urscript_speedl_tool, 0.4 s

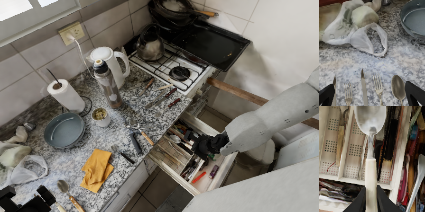R 168 780 245, -35 91 22, 50 -2 87, 14. L -429 588 20, -61 60 52, 72 14 68, 89. Base. Head -43 58. Camera 745, 0 84 54, 100 0 0

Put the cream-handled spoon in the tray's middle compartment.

speedl(in_tool([0.023, -0.080, 0.170, -0.12, -0.19, 0.44]), a=5) # right
rq_move(255) # right
speedl(in_tool([0.000, 0.000, 0.000, 0.00, 0.00, 0.00]), a=5) # left
rq_move(3) # left
set_base([0.000, 0.000, -0.002])
set_head([0.00, 0.00])
